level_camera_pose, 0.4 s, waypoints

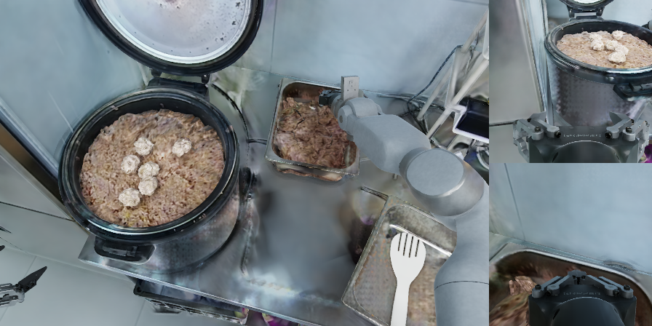R 257 868 790, -8 57 81, 100 1 9, 0. L -418 675 198, 33 58 74, 92 -2 -40, 102. Camera 951, 0 86 51, 100 0 0
R564717447492557581600501509000 L395669300533558574592498460102

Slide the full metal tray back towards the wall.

R565705445494556583600500507000
